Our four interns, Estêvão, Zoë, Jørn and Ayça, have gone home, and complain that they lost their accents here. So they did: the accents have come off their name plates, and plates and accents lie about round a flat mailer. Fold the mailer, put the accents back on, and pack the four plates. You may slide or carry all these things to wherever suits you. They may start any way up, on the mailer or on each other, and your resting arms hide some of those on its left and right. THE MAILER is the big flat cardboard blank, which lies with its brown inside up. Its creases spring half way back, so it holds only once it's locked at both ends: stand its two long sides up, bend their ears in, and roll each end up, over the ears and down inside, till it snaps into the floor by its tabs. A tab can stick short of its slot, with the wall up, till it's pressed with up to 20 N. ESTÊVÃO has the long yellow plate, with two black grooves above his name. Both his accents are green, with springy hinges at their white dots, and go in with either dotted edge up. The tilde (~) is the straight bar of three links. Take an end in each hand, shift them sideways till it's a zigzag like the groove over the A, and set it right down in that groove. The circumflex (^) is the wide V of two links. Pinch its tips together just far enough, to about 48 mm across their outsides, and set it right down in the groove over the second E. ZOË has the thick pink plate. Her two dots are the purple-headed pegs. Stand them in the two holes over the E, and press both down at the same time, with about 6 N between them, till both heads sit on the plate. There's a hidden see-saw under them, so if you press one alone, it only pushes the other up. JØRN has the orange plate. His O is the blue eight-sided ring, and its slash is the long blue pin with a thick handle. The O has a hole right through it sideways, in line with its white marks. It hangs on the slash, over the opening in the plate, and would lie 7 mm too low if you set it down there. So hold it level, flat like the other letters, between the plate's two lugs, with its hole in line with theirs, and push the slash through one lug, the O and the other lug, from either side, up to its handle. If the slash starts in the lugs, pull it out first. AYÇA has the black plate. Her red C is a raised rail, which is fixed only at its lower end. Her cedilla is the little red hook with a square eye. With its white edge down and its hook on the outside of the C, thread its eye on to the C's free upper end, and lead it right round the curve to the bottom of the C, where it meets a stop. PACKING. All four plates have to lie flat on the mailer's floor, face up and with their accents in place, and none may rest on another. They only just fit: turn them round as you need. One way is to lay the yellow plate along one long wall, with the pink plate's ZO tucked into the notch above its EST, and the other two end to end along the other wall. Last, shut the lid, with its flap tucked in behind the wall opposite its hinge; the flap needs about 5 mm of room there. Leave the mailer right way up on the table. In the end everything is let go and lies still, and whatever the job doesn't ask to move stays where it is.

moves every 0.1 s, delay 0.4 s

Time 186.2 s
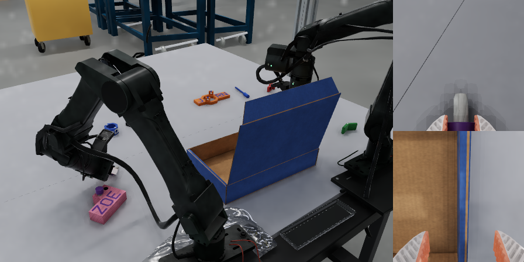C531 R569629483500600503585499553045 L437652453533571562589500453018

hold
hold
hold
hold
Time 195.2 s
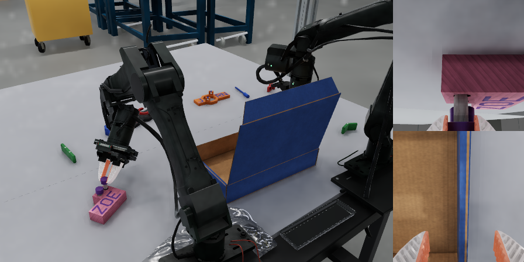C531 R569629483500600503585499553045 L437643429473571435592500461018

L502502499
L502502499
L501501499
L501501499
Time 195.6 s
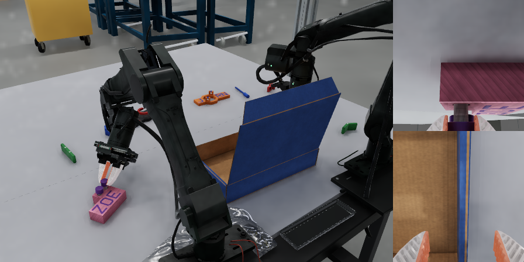C531 R569629483500600503585499553045 L437645429473570435592500462018

L502501499
L502501499
L502501499
L501502499
L501501499
L502501499
L501501499500499499515
L501501499500499499515
L501501499500499499511
L502501500
L500491506503500501500
L497481512506500503500
L498473513506500502500
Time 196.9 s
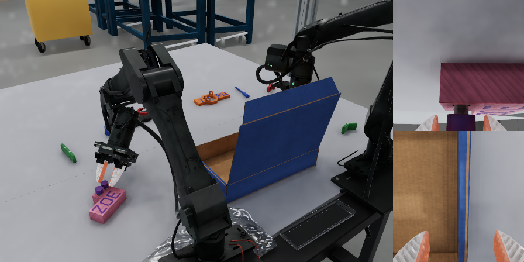C531 R569629483500600503585499553045 L437645429473570434592500462031

L499467515506500503500
L502465514507499503500
L503464515508498503500
L501469511513492505500
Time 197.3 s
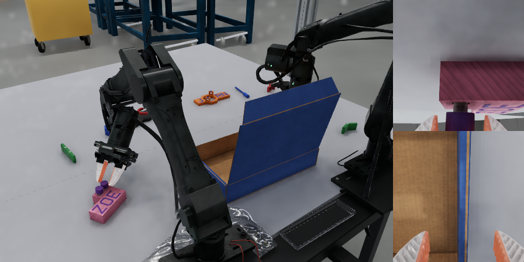C531 R569629483500600503585499553045 L437643429473570434593500462031

L498475508517487507500
L499482505518482508500
L498487502519479508500
L497490501519478508500
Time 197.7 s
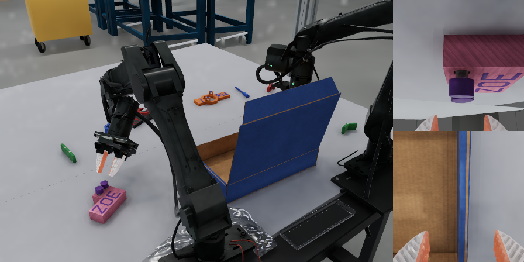C531 R569629483500600503585499553045 L438637431473570434593500463031

L499491499519477507500
L502492497517477506495
L503493495517477505495
L503494496516477505500
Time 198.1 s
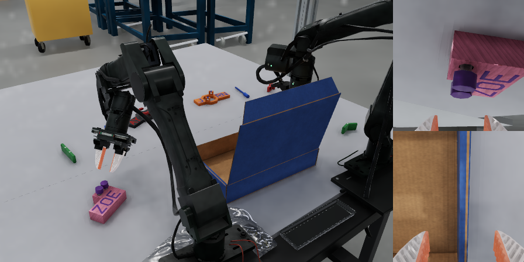C531 R569629483500600503585499553045 L438636432478576439597510478031

L503493496516476505500
L503493497516476505500
L503493496516476505500
L502492497517476505500
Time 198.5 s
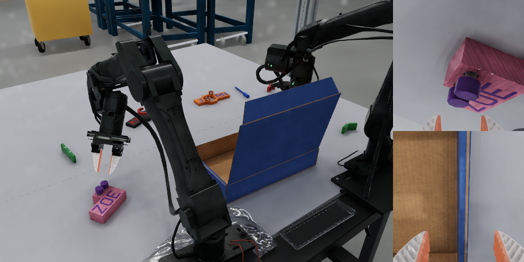C531 R569629483500600503585499553045 L437637430487584447598518504027

L501490498517476506500
L501489500517476506494
L501488500517476505494
L501489500517476504500
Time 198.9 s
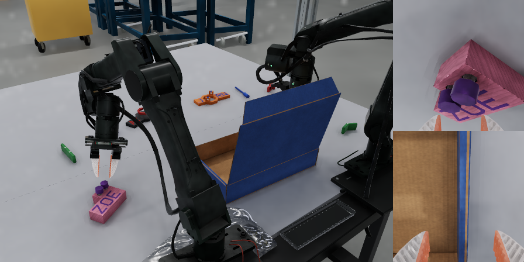C531 R569629483500600503585499553045 L437639428494589455594521529027

L501489500517476504500
L501489500517476504500
L501489500517476504500
L501489500517476503500
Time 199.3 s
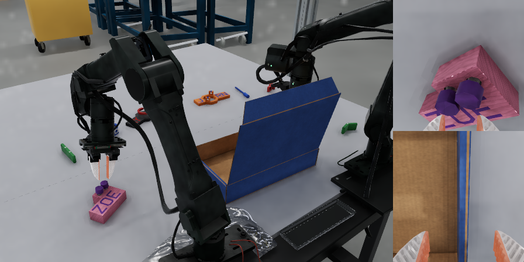C531 R569629483500600503585499553045 L437639427498594466583520552022

L501489501516476503500
L501489501516476502500
L500488501517476502500
L500488501515479502500
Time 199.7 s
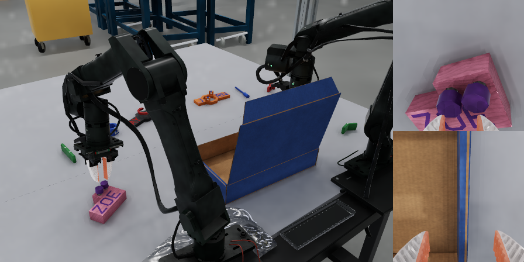C531 R569629483500600503585499553045 L436639426500598479567516572022

L501488502513482502500
L501488503510488501500
L501489503508493501500
L500489502506496501500
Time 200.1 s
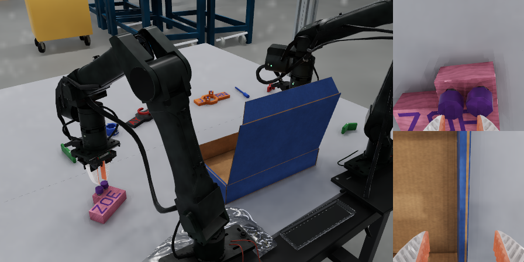C531 R569629483500600503585499553045 L436639425501600491548507587022

L500488502505498502500
L499488502505499502500
L499488501505499502500
L499488501505499502500
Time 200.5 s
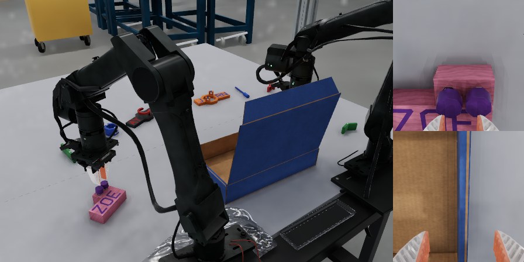C531 R569629483500600503585499553045 L436639426502600496541503591022

L499488501505499502500
L499488502505499502500
L499488502504499502500
L498488502504499502500
L498488501504499502500
L498488501504499502500
L498483502506499503500
L497477503508499504500
L497478503508499504500
L498481502507499504500
L499489501504500502500
L500495501502500501500
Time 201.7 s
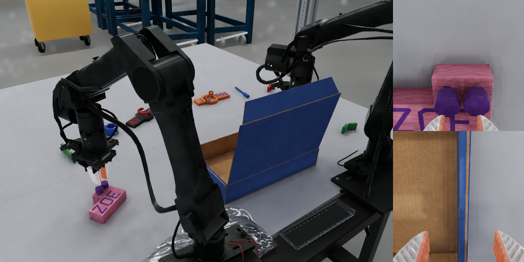C531 R569629483500600503585499553045 L436638426502600497540502592022

L501498501501500500500
L501499501
hold
L501499501
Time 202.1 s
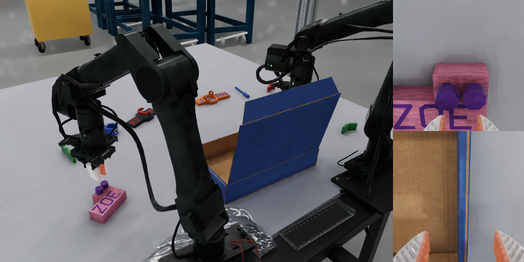C531 R569629483500600503585499553045 L436637426500600499539501592022

L501499501
L501499501
L502499501
L501499501
L501499501
L501498501
L501498501
L501498501
L501498501
L501498501
L500498501
L500498501
L500501501
L499505501
L500504500
L500505500
L500507500
L500506500
L501508500
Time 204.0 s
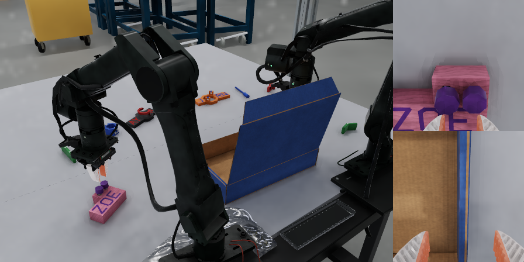C531 R569629483500600503585498553045 L436638426499600500539500592022

L501510500
L502510499
L502507499
L501504500
